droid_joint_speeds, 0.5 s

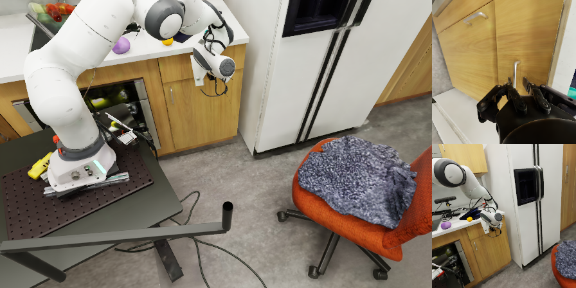R joints 0 51 18 -99 85 141 -52, 630 332 41, 19 84 -51, 13 49 86, 37. Camera 84 -683 829, 32 54 -78, 86 -51 0

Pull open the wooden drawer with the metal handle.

[-0.02, 0.00, 0.00, -0.01, 0.00, -0.02, -0.02, 1.00]
